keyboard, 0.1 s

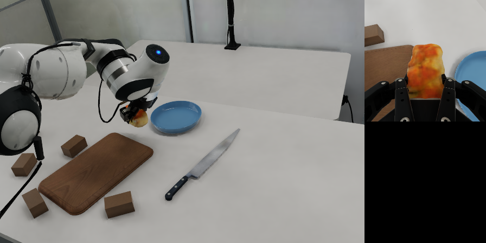R -247 635 998, -41 82 41, 73 3 68, 51. Camera 738, -7 56 83, 99 12 0

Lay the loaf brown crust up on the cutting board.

> a17 f2 s14 q2 x1
